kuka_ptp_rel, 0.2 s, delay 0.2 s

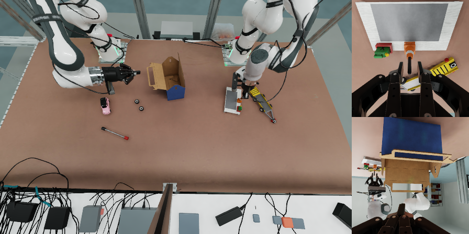R joints 2 2 11 -133 70 98 45, 375 -182 304, -37 86 -35, -92 -39 1, 0. L joints -53 -6 44 -154 36 145 60, 401 486 108, 5 25 -97, -98 20 0, 30. Camera 839 28 932, -32 0 -95, -2 100 1

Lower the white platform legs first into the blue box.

L: PTP_REL {A1 -0.03, A2 0.03, A3 0.00, A4 -0.05, A5 -0.04, A6 0.05, A7 0.04}
L: GRIP(18.6)
